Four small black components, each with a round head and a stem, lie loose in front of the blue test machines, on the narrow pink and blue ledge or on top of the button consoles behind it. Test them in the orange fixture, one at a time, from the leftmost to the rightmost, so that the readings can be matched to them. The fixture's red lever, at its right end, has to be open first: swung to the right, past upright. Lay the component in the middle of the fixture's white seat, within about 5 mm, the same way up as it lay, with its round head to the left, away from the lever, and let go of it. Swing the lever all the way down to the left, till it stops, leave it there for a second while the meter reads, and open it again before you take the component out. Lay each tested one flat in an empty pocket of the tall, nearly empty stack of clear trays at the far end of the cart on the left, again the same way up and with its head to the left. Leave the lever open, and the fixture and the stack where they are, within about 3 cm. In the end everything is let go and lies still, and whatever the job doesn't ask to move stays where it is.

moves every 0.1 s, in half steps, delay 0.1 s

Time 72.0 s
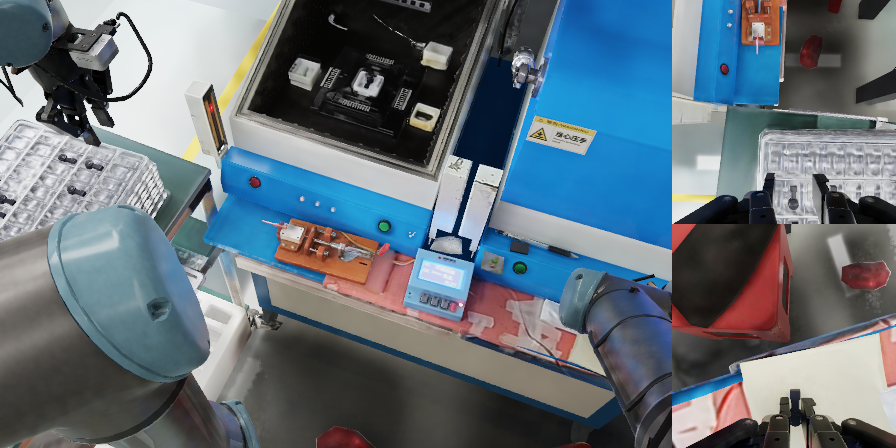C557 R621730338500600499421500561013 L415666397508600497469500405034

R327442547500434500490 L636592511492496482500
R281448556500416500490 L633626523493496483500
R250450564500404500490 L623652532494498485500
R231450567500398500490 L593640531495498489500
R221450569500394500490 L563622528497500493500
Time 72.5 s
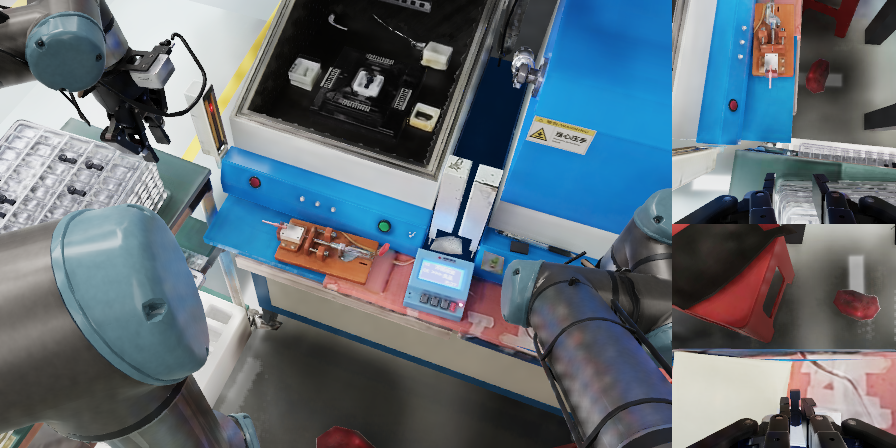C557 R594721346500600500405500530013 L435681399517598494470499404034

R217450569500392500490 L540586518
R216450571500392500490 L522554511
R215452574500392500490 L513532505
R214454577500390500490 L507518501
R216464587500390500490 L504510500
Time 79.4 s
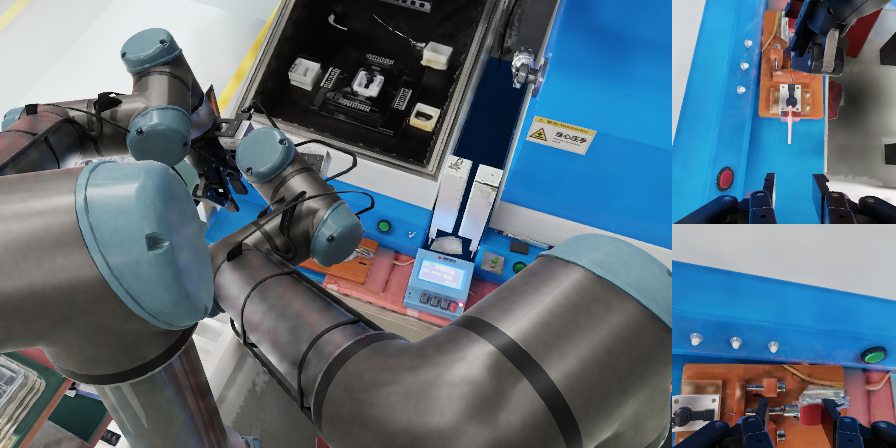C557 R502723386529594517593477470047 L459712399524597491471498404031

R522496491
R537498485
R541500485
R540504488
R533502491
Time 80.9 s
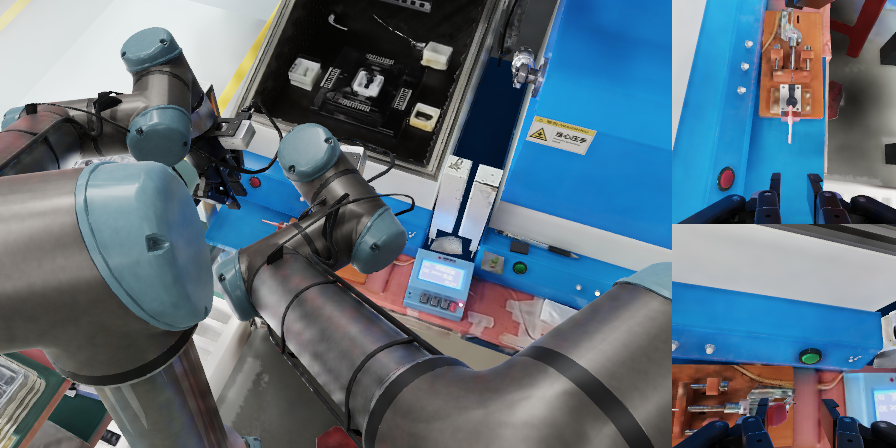C557 R516717382526595518593480470047 L459712400524597491471498404025

R591510474514496535500 L592520466510498529500
R562498477511496528500 L615526459513498536500
R534484482508498520500 L628530454515498541500
R509458479505498511500 L610542461513498536500
R493436477502500506500 L587552469511498528500
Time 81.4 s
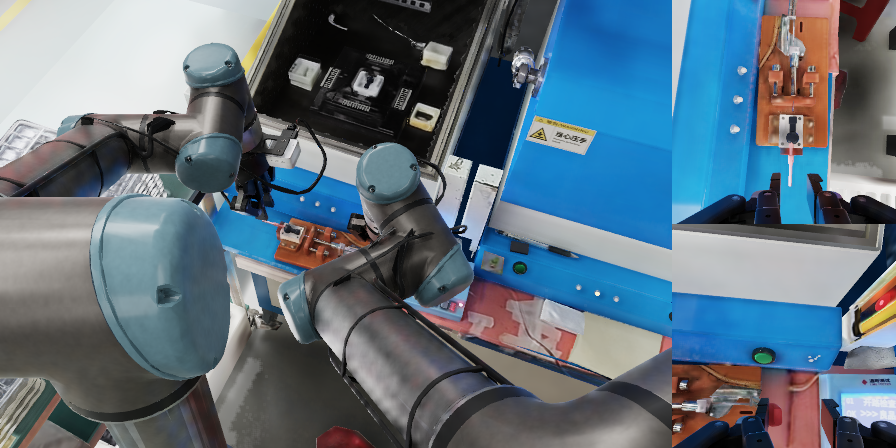C557 R526717378511597523596496471047 L473715395510599496472499404025

R488434477 L554556480507498517500
R486438477 L531556487504498509500
R489454485 L516542491
R494468490 L507530495
R498482494 L503518497
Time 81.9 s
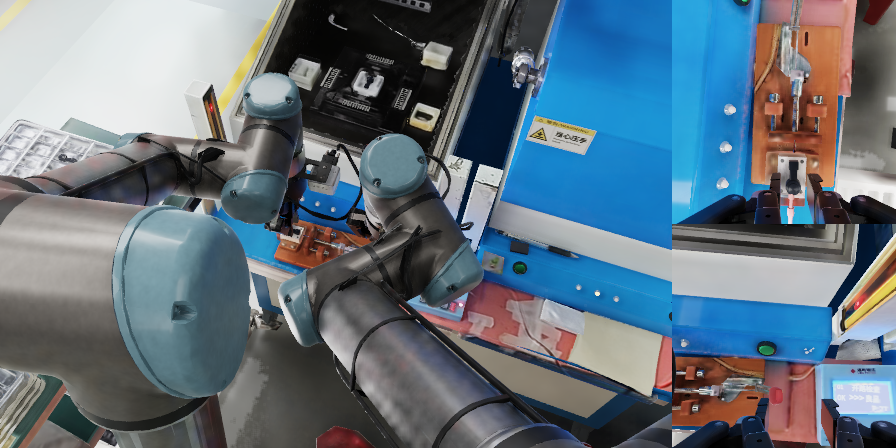C557 R525709375509597524596498471047 L481722392501600500472500404025

R499490498 L501510497
R500494500 L501506497
R500496500 L501504497
R500496500 L501504497
hold
hold
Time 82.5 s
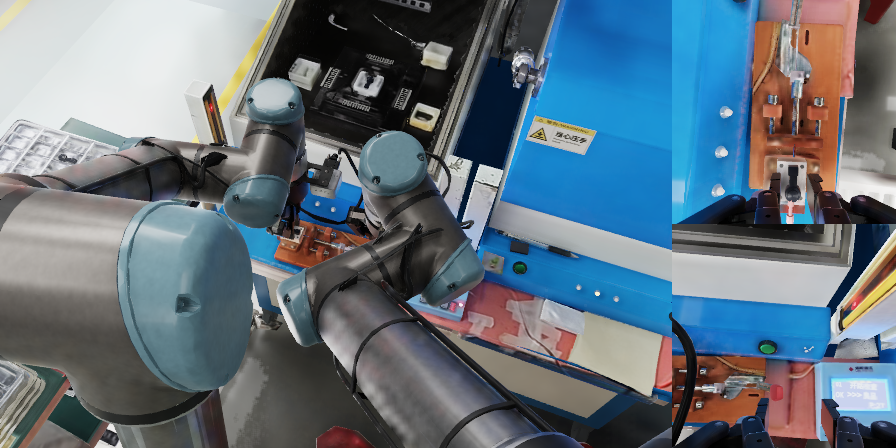C557 R525707375509597524596498471047 L481724392500600500473500404025

hold
hold
hold
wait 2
R505492487 L500500500500500500475
R514484475 L500498500500500500475
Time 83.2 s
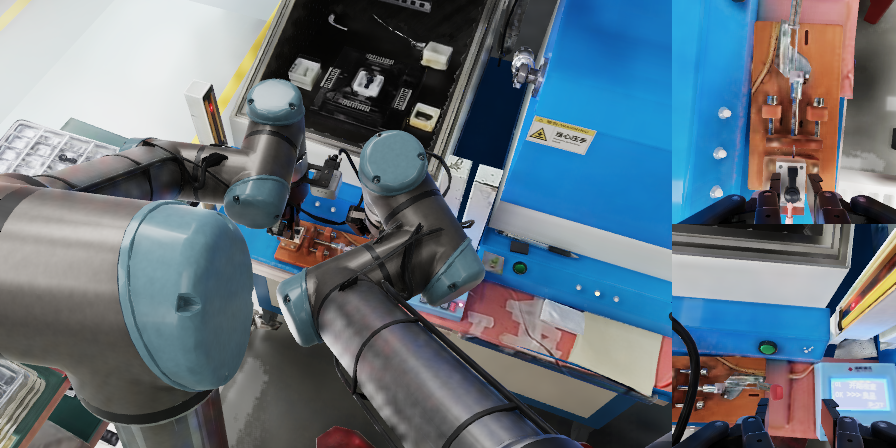C557 R525707375509597524596498471047 L482724392500600500473500404025

R532464441 L500498500500500500475
R547446409
R561430384 L500498500500500500486
R570422370 L500498500500500500487
R562430384 L498480501500500500487
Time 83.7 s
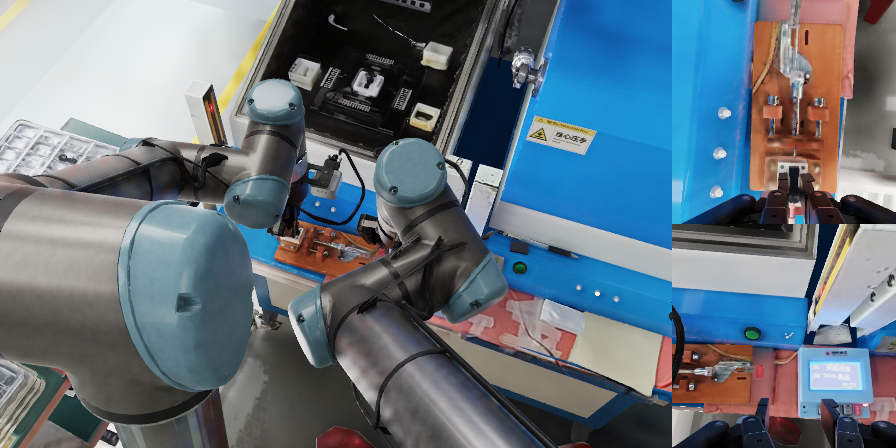C557 R530700365509597524596498471047 L482724392500600500473500404013

R554444400 L496460500500500500487
R537464433 L466424501
R524480458 L434394501
R514490477 L382362501500502500490
R508498488 L338340500
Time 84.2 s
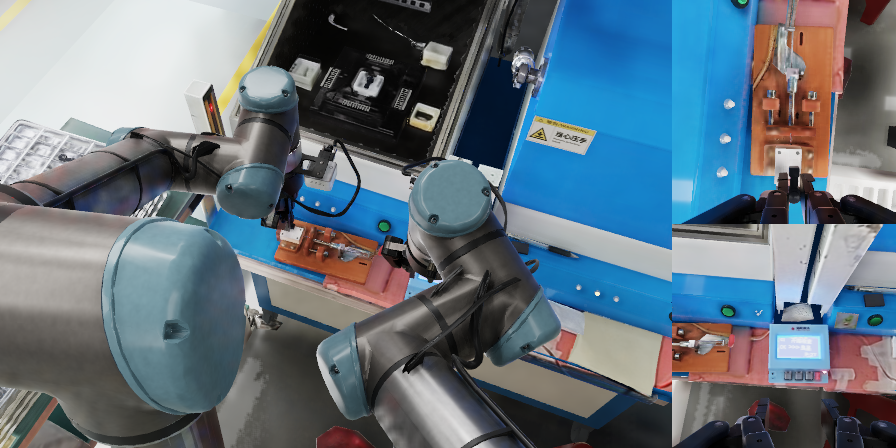C557 R536692352509597524596498471047 L478716392500600499473500404013

R506500493 L303330499502504499490
R503502497 L280326495
R503502497 L260338495502504499490
R503502497 L245352495
R501502497 L231384494500504500490
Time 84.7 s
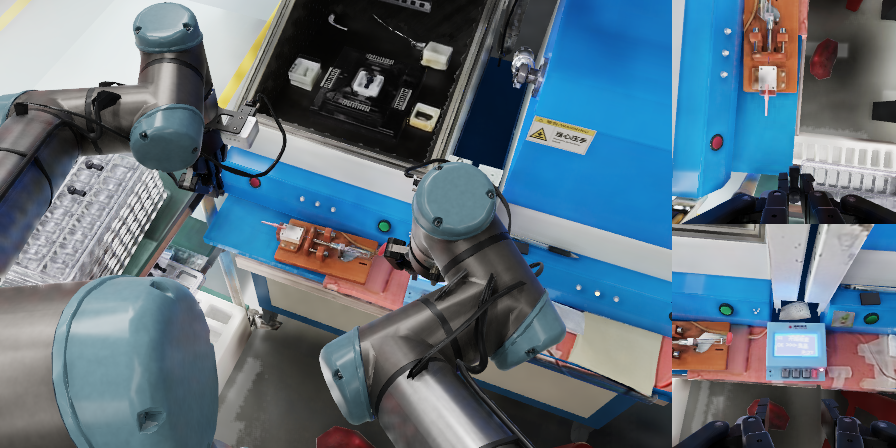C557 R537691352509597524596498471047 L453694392500600500471500404013

R501504497 L218412493
R502504499 L222444493500506500490
R502504499 L229466492
R502504499 L274494493
R502504499 L318518495
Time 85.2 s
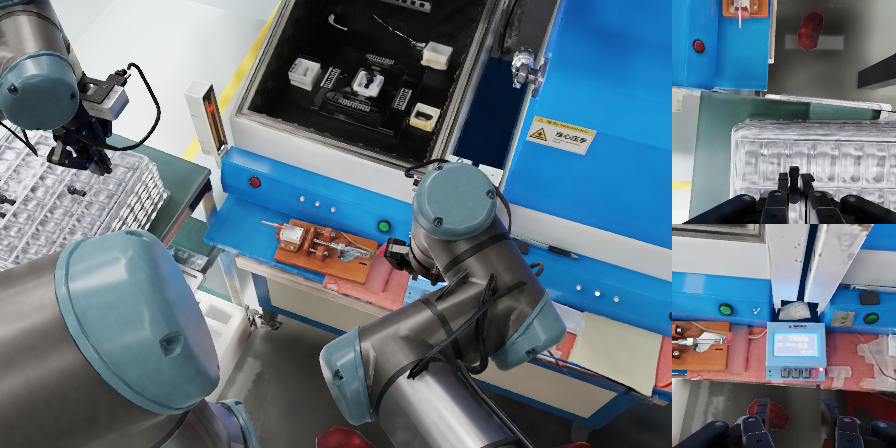C557 R537691351509597524596498471047 L408680392500600500469500405013

L379536496
L426550498
L459542500
L480532499
L491520499
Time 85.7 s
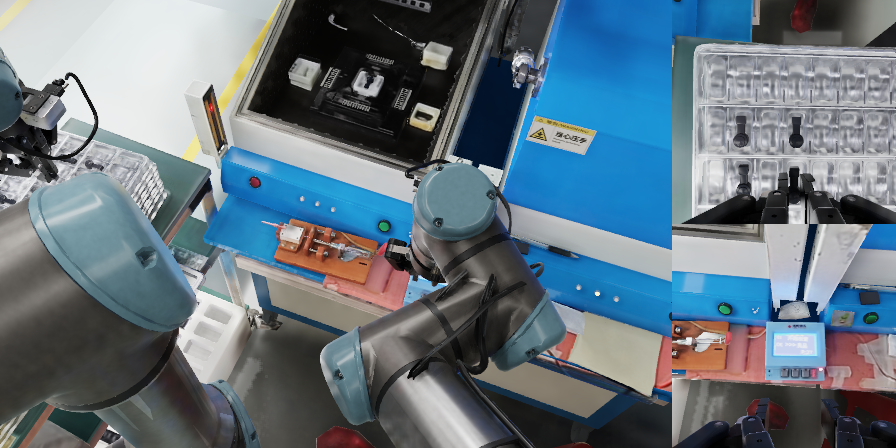C557 R537692351509597524596498471047 L390684391500600500468500405013

L496510500
L497506499
L498504501
hold
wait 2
L498502501500500500521
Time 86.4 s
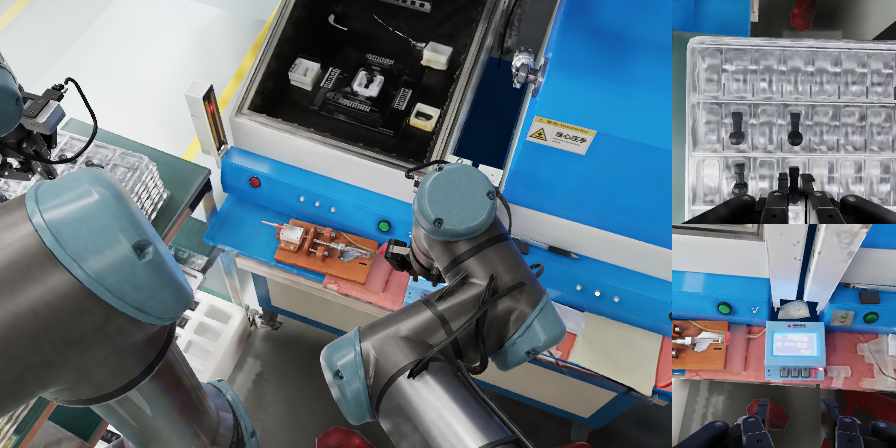C557 R537692351509597524596498471047 L390685391500600500468500405013

L498502501500500500521
L500502500500500500521
L499500498500500500521
L499488498500500500516
L499474498
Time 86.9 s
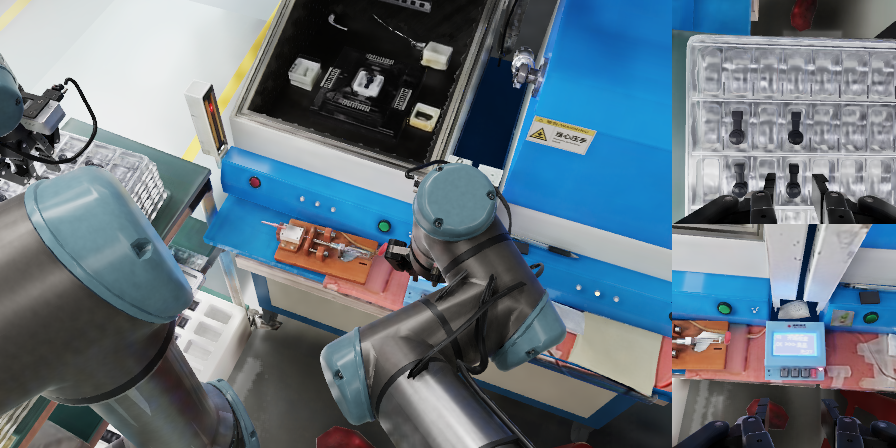C557 R537692351509597524596498471047 L390686391500600500468500405034

L492442501
L482412508
L467392514
L452382520
L453396517
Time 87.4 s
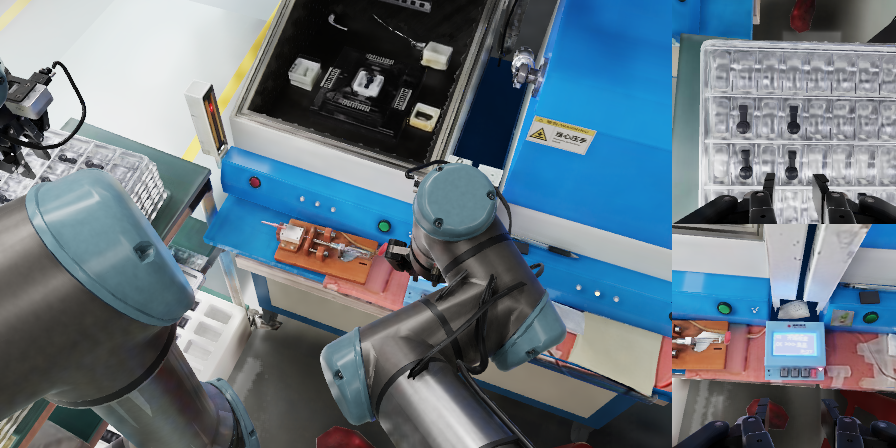C557 R537692351509597524596498471047 L387677392500600500468500405034

L457414516
L470442510
L481464506
L491480504
L496490502
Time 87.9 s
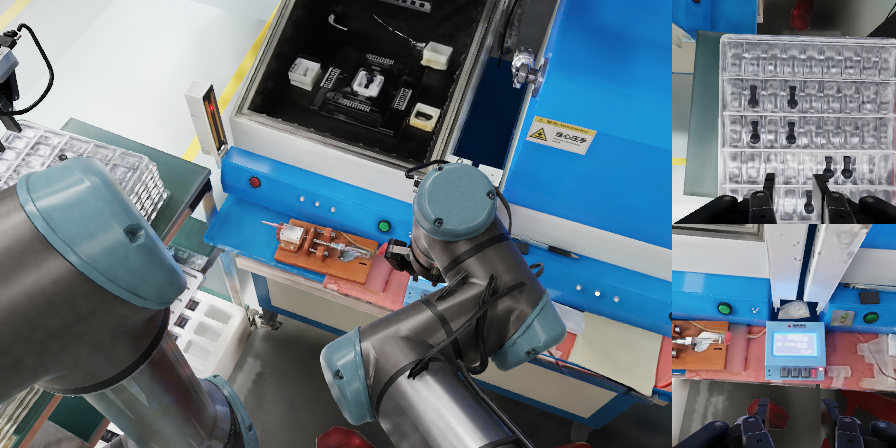C557 R537692351509597524596498471047 L382666394500600500468500405034

L498494501
hold
hold
hold
hold
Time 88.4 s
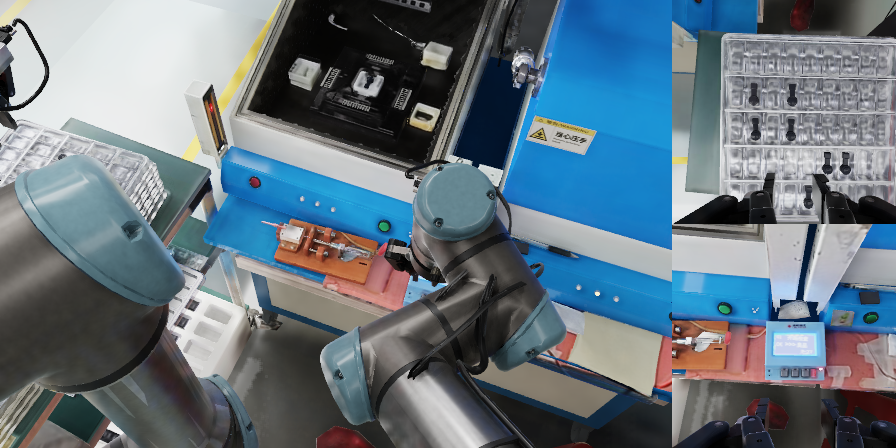C557 R537692351509597524596498471047 L381664394500600500468500405034

hold
hold
hold
hold
hold
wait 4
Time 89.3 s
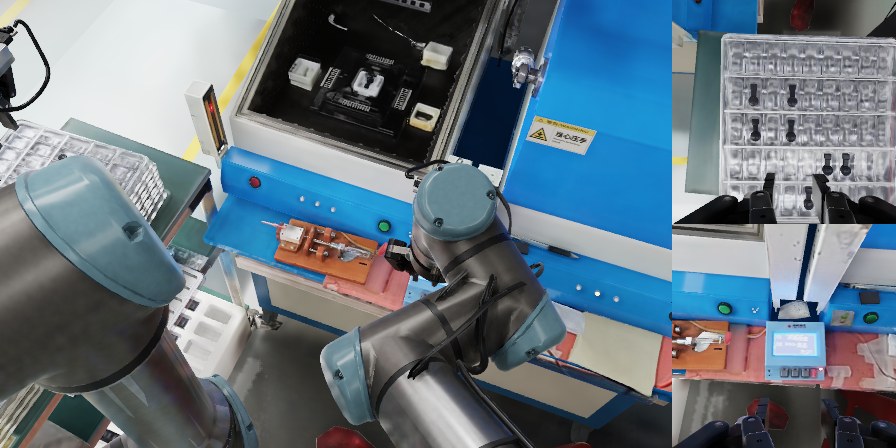C557 R537692351509597524596498471047 L381665394500600500468500405034

hold
hold
hold
hold
hold
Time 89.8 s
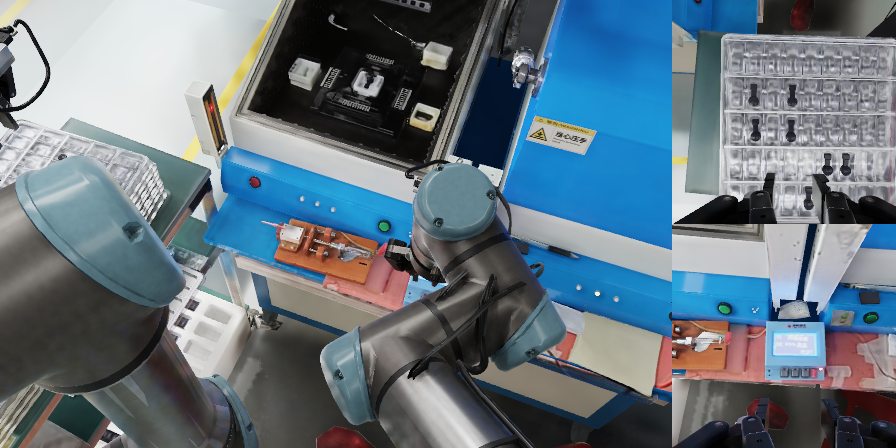C557 R537692351509597524596498471047 L381665394500600500468500405034

hold
hold
hold
hold
hold
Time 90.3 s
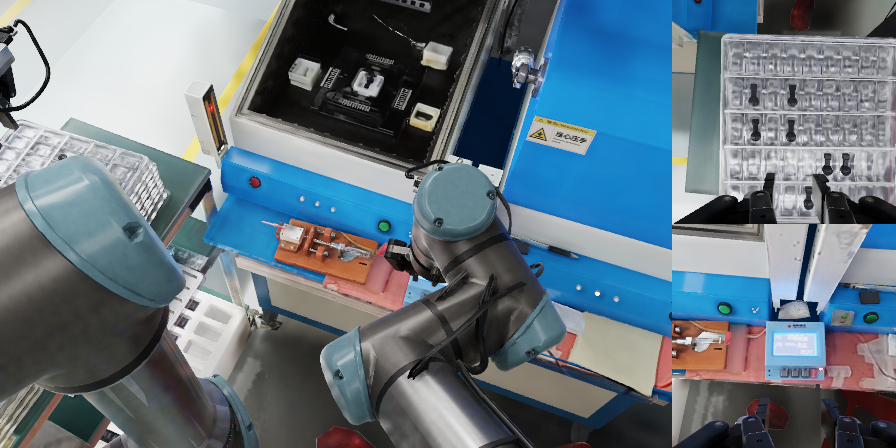C557 R537692351509597524596498471047 L381665394500600500468500405034

done
